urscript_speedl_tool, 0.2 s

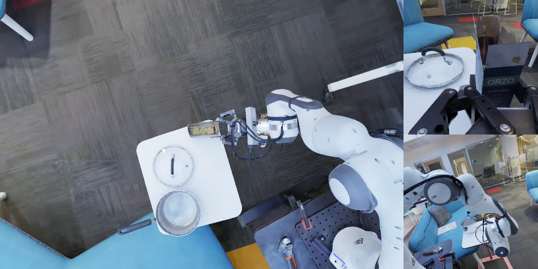R 44 1295 95, -96 27 -7, -6 4 100, 50. Camera 1391, 0 100 6, 100 0 0

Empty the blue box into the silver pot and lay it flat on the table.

speedl(in_tool([-0.002, 0.001, 0.001, 0.00, 0.00, 0.00]), a=5)
rq_move(108)
